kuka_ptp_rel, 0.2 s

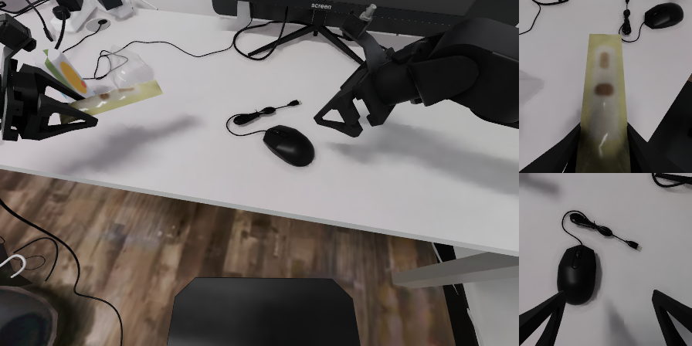R joints -70 51 82 -122 -74 -18 50, 519 -103 108, 41 51 -76, 79 -61 1, 88. L joints 57 -82 -69 105 75 -35 -31, 486 305 110, 38 -62 -69, -85 -52 0, 40. Torso joints 140. Base. Camera 219 25 388, 50 -1 -87, 1 -100 1

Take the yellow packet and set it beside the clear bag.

R: PTP_REL {A1 1.05, A2 -1.59, A3 0.80, A4 -2.60, A5 2.18, A6 -6.54, A7 0.70}
R: GRIP(94.6)
L: PTP_REL {A1 -1.63, A2 -2.53, A3 -0.32, A4 -0.25, A5 -2.05, A6 -1.04, A7 3.88}
L: GRIP(28.9)
